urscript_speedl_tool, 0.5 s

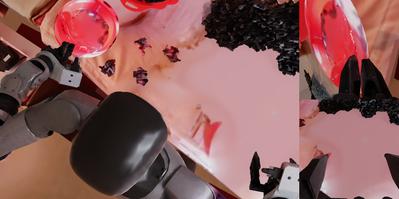R 268 886 30, 11 60 80, 98 8 -19, 74. L -205 1025 328, 43 68 60, -39 73 -56, 2. Camera 1072, 0 98 18, 100 0 0

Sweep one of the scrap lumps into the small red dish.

speedl(in_tool([0.010, -0.030, 0.027, 0.10, -0.05, -0.11]), a=5) # right
rq_move(24) # right
speedl(in_tool([0.009, 0.030, -0.035, -0.02, 0.06, 0.06]), a=5) # left
rq_move(255) # left
